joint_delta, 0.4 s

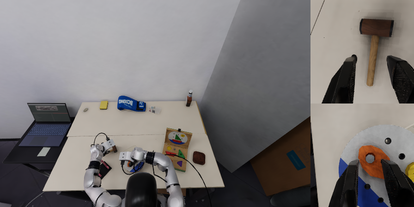R joints -98 -8 65 21 49 71 37, 262 113 109, -1 39 -92, 100 -2 -1, 27. L joints -55 58 -33 35 1 26 -62, 377 296 74, 43 -12 -90, -79 -54 -30, 36. Camera -62 -44 1023, 69 -2 -73, -3 -100 0

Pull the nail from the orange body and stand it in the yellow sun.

R522505507502492484487499 L500500500500500500500501
